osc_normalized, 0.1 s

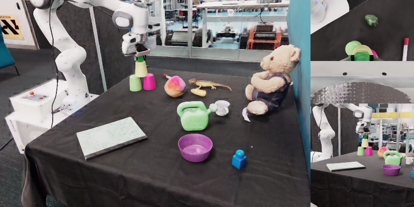R 363 147 190, -22 13 -97, 50 87 0, 31. Camera 1005 -912 538, -42 78 -46, 90 44 -7

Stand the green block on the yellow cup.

[0.003, 0.001, 0.000, 0.000, 0.000, 0.000, 0.32]
